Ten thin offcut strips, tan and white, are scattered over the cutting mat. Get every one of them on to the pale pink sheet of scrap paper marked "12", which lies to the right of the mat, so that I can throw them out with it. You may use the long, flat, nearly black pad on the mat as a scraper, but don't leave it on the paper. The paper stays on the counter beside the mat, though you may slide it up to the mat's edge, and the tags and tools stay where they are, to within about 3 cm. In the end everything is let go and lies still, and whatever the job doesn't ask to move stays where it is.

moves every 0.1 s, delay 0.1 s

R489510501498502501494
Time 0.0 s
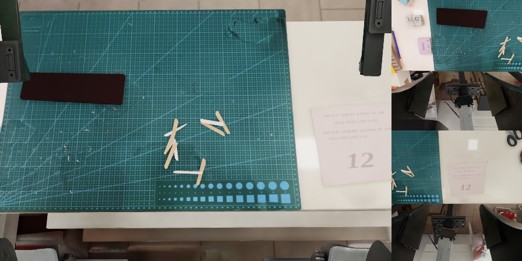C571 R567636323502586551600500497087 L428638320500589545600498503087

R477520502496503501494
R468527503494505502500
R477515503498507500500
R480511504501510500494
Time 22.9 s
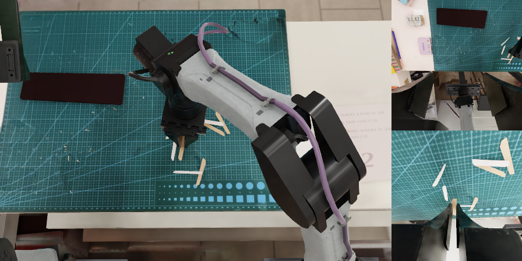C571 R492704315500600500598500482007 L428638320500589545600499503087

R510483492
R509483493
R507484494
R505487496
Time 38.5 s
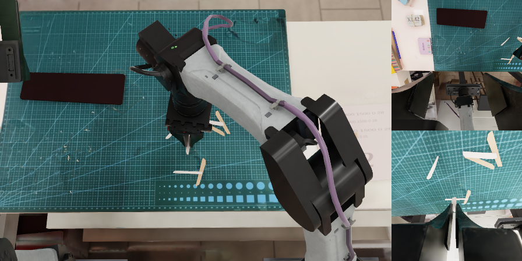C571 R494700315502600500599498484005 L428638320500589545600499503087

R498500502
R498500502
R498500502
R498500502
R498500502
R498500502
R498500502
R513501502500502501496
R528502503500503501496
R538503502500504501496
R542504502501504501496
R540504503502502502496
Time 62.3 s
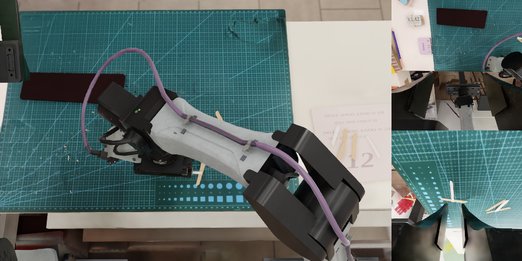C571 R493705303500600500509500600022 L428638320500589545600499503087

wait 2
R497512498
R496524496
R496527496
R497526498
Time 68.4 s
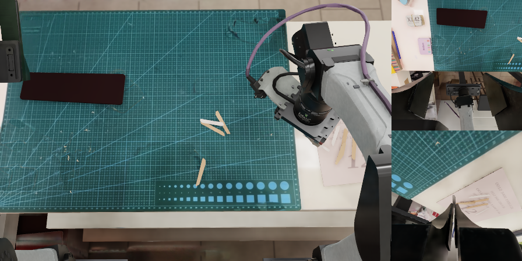C571 R557701315500600500564500577003 L428638320500589545600499503087

R542509510501509500498
R541509513501509500498
R541509515501509500498
R540508515501509500498
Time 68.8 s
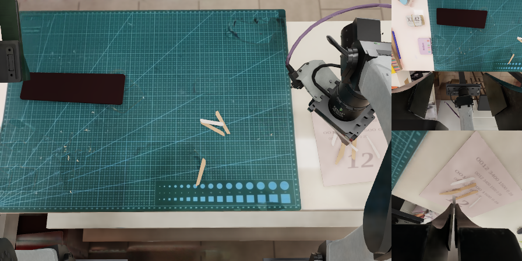C571 R571702317500600500574500568003 L428638320500589545600499503087

R536509514501508500498
R530509511501507500498
R524509509500505500498
R520508509500504500498
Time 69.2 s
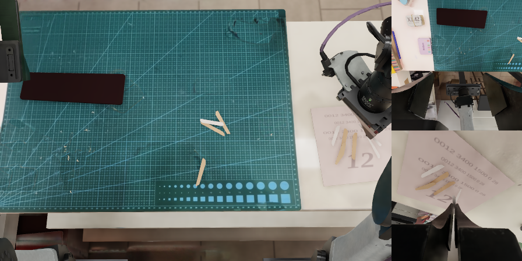C571 R582703320500600501580500559003 L428638320500589545600499503087

R513508508
R508511505
R505514503
R506516504
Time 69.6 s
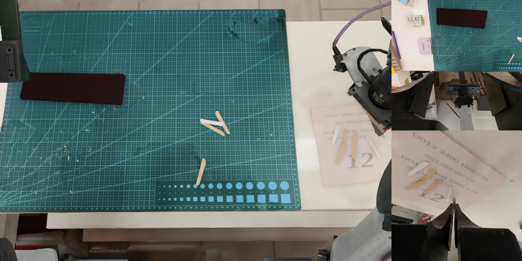C571 R585703321500600501582500558003 L428638320500589545600499503087

R507517504
R506518504
R506518504
R505517503
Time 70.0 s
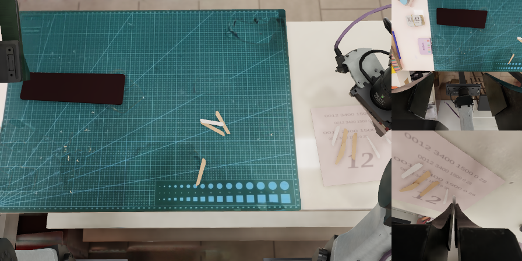C571 R587706322500600501582500558003 L428638320500589545600499503087

R503515502500499500515
R502514501499499500515
R500513500499499500512
R500513499
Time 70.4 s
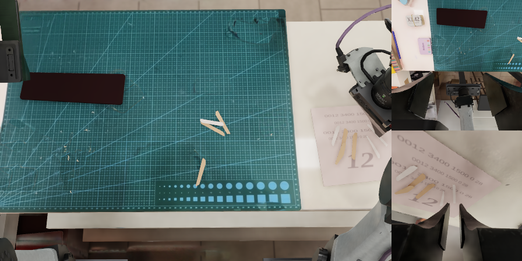C571 R588706323500600502582499558017 L428638320500589545600499503087

R500513499
R500513498
R499511497
R499508497
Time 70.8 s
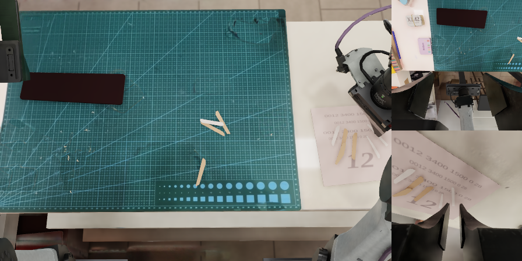C571 R588709322500600501581499558017 L428638320500589545600499503087

R500503499
hold
hold
hold
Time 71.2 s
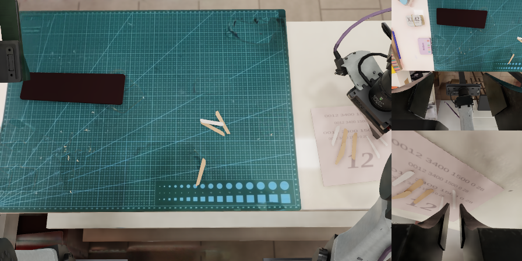C571 R588709322500600501581499558017 L428638320500589545600499503087

hold
R497488499
R495475498
R481476495499504500500
R467477493500508500500
R456480492501512500500
R451484487500514500500
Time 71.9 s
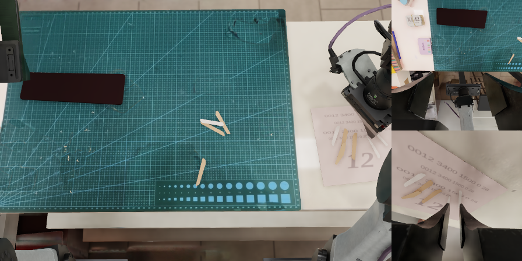C571 R581707322500600501582500557017 L428638320500589545600499503087

R451487485500517500500
R452489485500518500500
R453489486500519500500
R453489488501519500500
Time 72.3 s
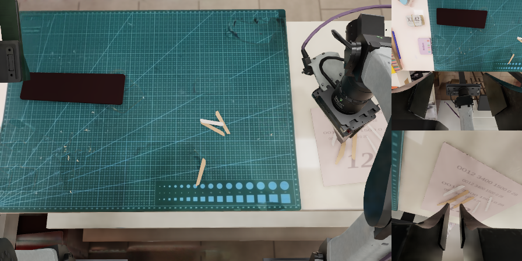C571 R566707318500600499588500547017 L428638320500589545600499503087

R454489488501519500500
R453490488502519500505
R453490489502520500505
R453490489502520500500
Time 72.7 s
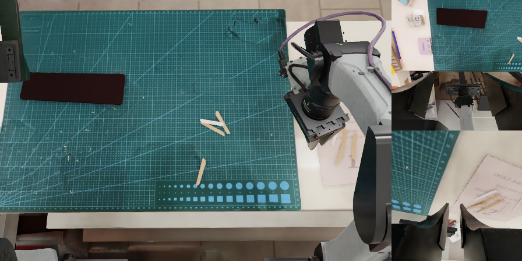C571 R551707315501600498593500536021 L428638320500589545600499503087

R453490491503520500500
R454491491503520500500
R454491491503520500500
R454491492503520500500
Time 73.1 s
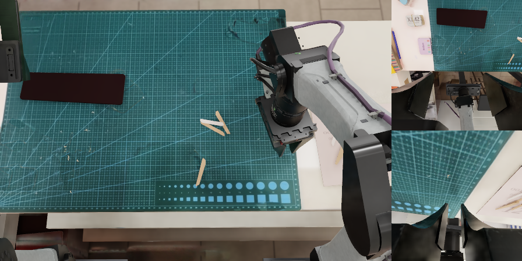C571 R537707311501600498597499523021 L428638320500589545600499503087

R453491493503520500500
R453491494503520500500
R453492496503520500500
R452492498503520501500
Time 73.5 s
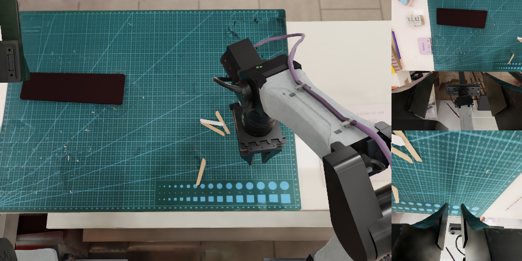C571 R523706307502600499599498510021 L428638320500589545600499503087

R455493499502519501500
R466494500502516500500
R470493501502514500506
R474493501502513500506
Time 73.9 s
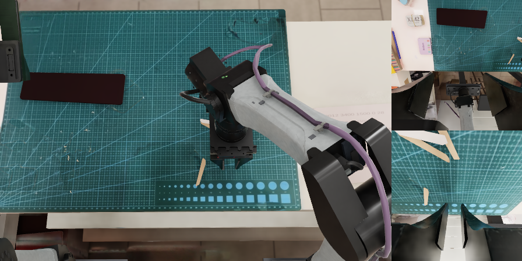C571 R512707305502600499600498498024 L428638320500589545600499503087

R474493501502511501500
R477493500501510501500
R481493501501509501500
R483493502501507500500
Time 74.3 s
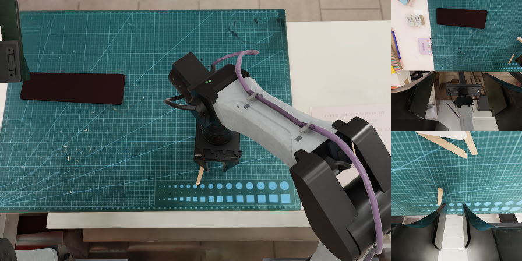C571 R506707304502600500600498490027 L428638320500589545600499503087

R485493501501506500500
R485493501501506500500
R486493500501506500500
R486493500501505500500
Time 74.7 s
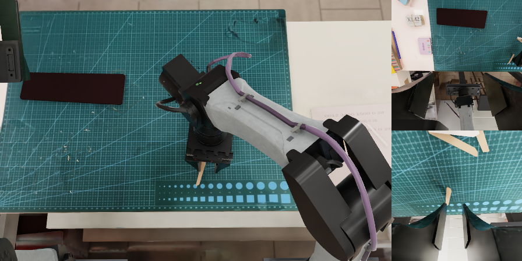C571 R503707304502600500599498487027 L428638320500589545600499503087

R489493500500504500500
R492492501500503500500
R495492501
R496492501
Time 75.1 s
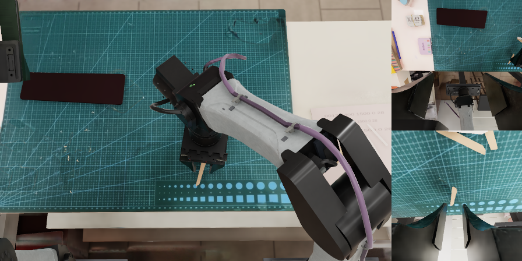C571 R501707304501600500599499485027 L428638320500589545600499503087

R496492500
R496492500
R498494499
R500497497
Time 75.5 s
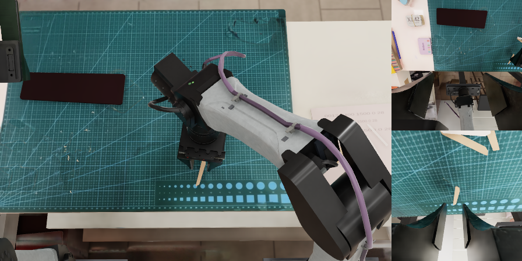C571 R499706305500600501599500484027 L428638320500589545600499503087

R502498497
R501499498
hold
hold
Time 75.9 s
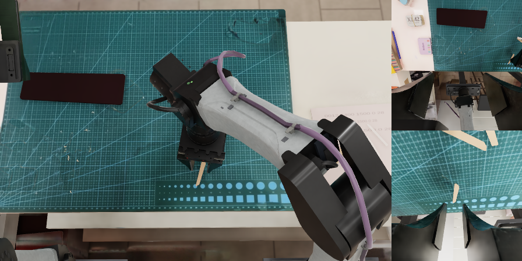C571 R500705304502600500599498483027 L428638320500589545600499503087

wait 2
R499511501
R499523501
R499526501
R499526501
R498518502
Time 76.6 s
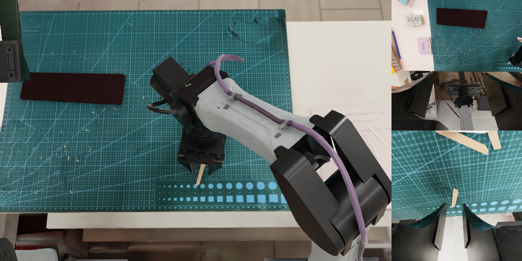C571 R500710303503600498599496483027 L428638320500589545600499503087

R498512503503500502500
R498510502503500502500
R499509501
R499508501
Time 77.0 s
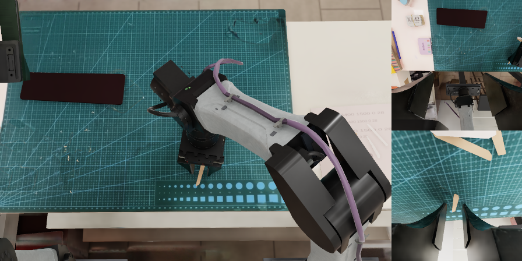C571 R500711304503600499599497483027 L428638320500589545600499503087

R499507501
R500506501501500501472
R501505500501500501472
R502505501501500500487
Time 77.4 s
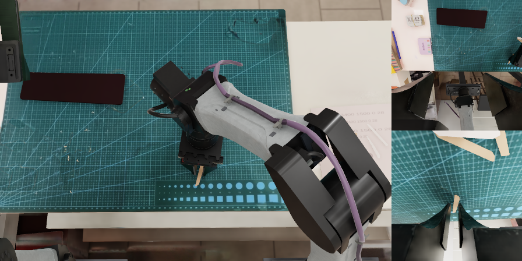C571 R500712303502600499599498484006 L428638320500589545600499503087

R501505500501500500495
R501505500501500500495
R501505501501500500495
R501489501
R501473500
R516464504
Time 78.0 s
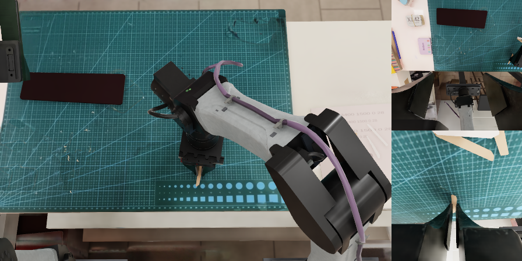C571 R500711303502600499599498484006 L428638320500589545600499503087

R532455506
R530460505
R522471503
R511483497499497499495
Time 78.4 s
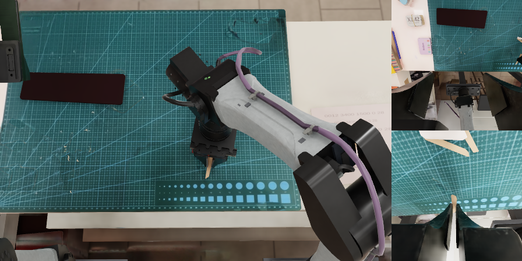C571 R506703306500600501598500480006 L428638320500589545600499503087

R507488496499497499495
R505488498
R505488499
R504488500
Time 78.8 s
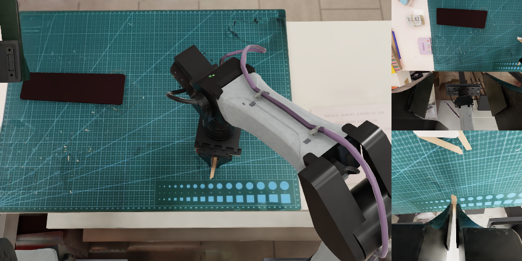C571 R507703305501600499598498482006 L428638320500589545600499503087

R502490501
R500493501
R500497501
hold
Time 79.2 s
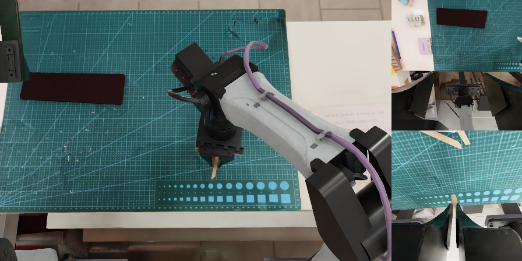C571 R507700305501600500599499484006 L428638320500589545600499503087

hold
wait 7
R515502502500497500495
R530503503500494500495
R540504503500492500495
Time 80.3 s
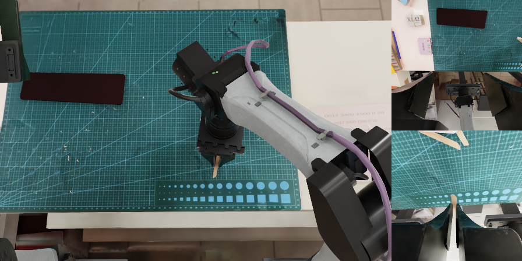C571 R510700306501600500599499484006 L428638320500589545600499503087

R545505499500489499495
R544507498500487500495
R542508499500486500495
R543509500500486500495
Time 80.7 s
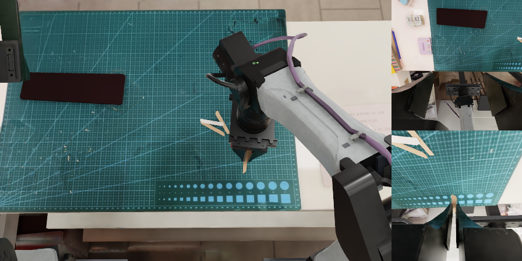C571 R525700307501600499600499491006 L428638320500589545600499503087

R543509502501485500495
R541509502501485500495
R542509502502485500495
R542509503502484500495
